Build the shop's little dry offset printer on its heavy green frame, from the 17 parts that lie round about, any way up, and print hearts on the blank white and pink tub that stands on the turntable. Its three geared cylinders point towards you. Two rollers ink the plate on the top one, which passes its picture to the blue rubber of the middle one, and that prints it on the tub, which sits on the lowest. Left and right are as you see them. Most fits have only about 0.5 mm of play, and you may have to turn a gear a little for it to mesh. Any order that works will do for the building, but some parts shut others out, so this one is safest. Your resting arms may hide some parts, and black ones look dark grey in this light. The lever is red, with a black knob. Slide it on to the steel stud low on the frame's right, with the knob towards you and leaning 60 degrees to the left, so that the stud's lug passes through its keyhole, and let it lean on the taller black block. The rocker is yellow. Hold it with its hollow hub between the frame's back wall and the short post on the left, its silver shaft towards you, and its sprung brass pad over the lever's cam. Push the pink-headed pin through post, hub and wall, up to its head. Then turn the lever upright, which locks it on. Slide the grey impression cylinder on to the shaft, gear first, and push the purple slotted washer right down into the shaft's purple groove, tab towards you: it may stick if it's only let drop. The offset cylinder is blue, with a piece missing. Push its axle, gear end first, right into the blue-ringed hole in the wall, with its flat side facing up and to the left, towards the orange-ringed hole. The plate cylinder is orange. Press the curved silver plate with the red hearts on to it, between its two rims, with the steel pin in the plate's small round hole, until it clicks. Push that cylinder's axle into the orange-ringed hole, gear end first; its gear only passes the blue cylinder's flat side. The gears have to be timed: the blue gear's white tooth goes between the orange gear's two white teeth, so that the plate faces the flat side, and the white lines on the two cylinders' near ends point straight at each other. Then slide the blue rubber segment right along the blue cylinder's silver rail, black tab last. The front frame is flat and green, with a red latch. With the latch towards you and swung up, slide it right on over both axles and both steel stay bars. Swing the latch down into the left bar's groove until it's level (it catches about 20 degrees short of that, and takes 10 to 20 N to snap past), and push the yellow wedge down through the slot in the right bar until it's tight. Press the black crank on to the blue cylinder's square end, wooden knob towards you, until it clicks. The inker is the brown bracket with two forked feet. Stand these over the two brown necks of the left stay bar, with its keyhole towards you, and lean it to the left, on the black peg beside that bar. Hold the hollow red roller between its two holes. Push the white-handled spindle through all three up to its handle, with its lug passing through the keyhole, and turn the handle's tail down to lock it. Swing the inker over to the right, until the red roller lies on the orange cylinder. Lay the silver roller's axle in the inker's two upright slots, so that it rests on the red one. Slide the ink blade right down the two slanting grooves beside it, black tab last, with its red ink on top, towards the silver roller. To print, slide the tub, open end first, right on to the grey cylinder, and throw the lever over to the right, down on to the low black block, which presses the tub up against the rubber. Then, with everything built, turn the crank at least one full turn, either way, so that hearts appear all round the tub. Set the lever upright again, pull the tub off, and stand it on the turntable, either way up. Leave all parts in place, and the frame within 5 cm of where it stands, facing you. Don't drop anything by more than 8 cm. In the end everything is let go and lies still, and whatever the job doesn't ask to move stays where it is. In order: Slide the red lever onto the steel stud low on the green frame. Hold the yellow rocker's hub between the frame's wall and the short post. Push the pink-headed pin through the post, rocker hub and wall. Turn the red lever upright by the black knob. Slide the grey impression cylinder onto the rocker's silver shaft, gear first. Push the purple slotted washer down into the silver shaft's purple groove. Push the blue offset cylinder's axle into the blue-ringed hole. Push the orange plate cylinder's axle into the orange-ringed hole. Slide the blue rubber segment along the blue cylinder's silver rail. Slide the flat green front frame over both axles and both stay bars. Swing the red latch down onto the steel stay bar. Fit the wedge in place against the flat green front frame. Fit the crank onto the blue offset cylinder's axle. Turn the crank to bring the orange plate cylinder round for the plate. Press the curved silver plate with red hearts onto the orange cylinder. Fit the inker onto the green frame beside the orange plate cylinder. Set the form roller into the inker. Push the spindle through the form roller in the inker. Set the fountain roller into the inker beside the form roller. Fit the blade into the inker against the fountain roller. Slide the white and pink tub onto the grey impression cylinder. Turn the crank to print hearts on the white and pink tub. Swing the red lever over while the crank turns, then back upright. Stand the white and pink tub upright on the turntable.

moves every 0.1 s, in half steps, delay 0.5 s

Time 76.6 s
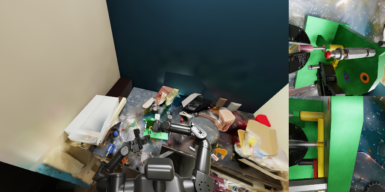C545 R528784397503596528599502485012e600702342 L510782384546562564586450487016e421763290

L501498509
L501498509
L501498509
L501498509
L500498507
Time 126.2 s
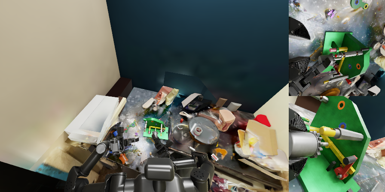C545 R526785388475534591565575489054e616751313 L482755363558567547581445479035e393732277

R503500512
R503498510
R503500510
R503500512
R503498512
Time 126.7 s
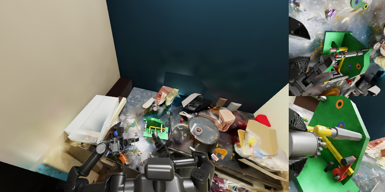C545 R526785390475534591565575490054e616750313 L482755363558567547581445479035e393732277

R504498511
R504500511
R504500511
R504500511
R504498511
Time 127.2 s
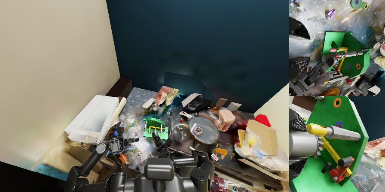C545 R526785393475534591565575489054e616750314 L482755363558567547581445479035e393732277

R504498511
R504500511
R503500512
R503500512
R503500510
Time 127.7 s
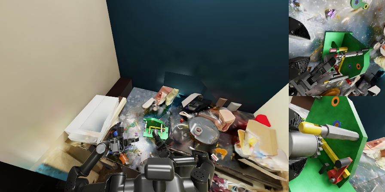C545 R527785395475534591565575490054e616749315 L482755363558567547581445479035e393732277

R503500510
R502500508
R502498508
R502500508
R502500508
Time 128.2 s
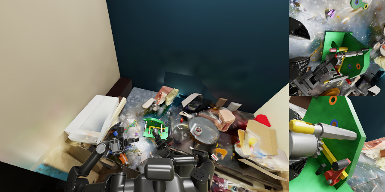C545 R527785397475534591565575490054e616749315 L482755363558567547581445479035e393732277

R502500508
R502498508
R502498508
R501500506
R502500503
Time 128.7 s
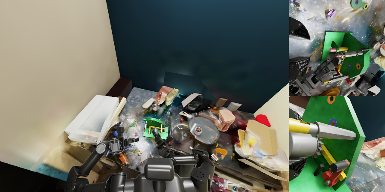C545 R527785399475534591565575490054e616748315 L482755363558567547581445479035e393732277

R500500500
hold
hold
hold
R500500500500500500516
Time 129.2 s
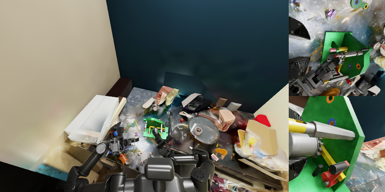C545 R527785399475534591565575490054e616748316 L482755363558567547581445479035e393732277

R500500500500500500516
R500500500500500500514
R500502500500500500507
hold
hold
hold
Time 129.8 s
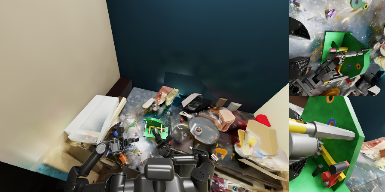C545 R527785399476534591565575490063e616748316 L482755363558567547581445479035e393732277

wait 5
R503496489
R506492478
R509492472
R508496479
R515480459495494499500
R521464434490488499500
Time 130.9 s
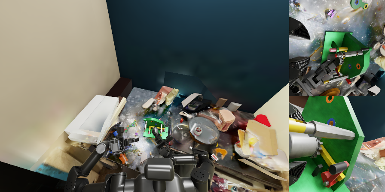C545 R527784399476533591565575490069e617748315 L482755363558567547581445479035e393732277

R528448425486480499500
R530444426480472498500
R537442441482470497500
R539446451483470499500
R534458471487478498500
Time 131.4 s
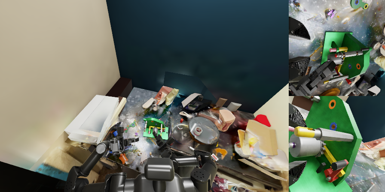C545 R530779389472536589566575490069e624742311 L482755363558567547581445479035e393732277

R530468487492484498500
R525478487492484498500
R525480495493488497500
R527484498493486497500
R528490497490482499500
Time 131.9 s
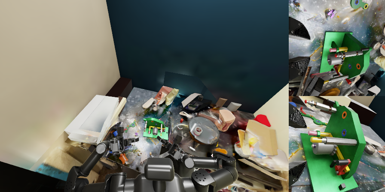C545 R538770373452552571569572493069e644721297 L482755363558567547581445479035e393732277

R537490499489482497500
R536494506491482496500
R537498511491484496500
R537502511489484497500
R524500509495490499500
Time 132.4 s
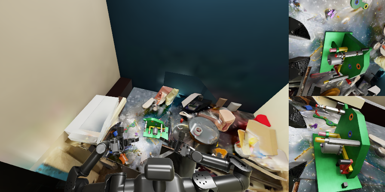C545 R542768369442560556570571497069e649710287 L482755363558567547581445479035e393732277

R520502514495492499500
R516508507490488499500
R523508514493488500500
R520508514495490499500
R519508512495492499500
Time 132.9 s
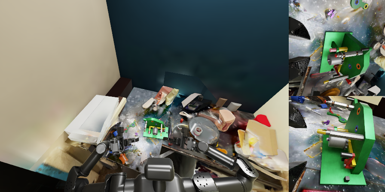C545 R550768369436565541572569501069e649707286 L482755363558567547581445479035e393732277

R513508511495492499500
R512508512495494499500
R509506511497496499500
R508504509498496501500
R509506507497496499500
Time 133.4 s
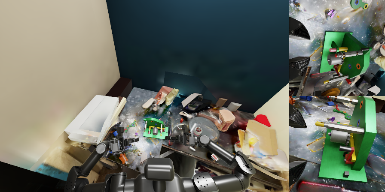C545 R554771370433569528572569504069e648707290 L482755363558567547581445479035e393732277

R507506508497496499500
R507504508
R507504508499498498500
R506506506497496499500
R506506506
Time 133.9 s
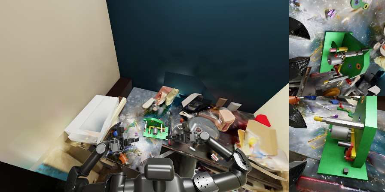C545 R556773372432570523572569505069e647708295 L482755363558567547581445479035e393732277

R509506507499498498500
R507506503497496499500
R505504504
R507506508497498499500
R506506506497496499500
